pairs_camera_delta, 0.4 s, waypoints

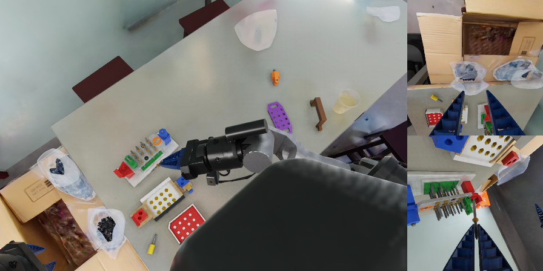R -113 77 752, -88 19 43, -18 71 -68, 4. L -373 289 634, -6 22 97, -71 -70 12, 35. Camera 886, 0 -36 -93

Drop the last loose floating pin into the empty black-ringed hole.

R: position x=-43 y=-24 z=+12 rotation rx=+24.1 ry=+1.9 rz=-26.5 grip=-4 | L: position x=+0 y=+0 z=+0 grip=-1
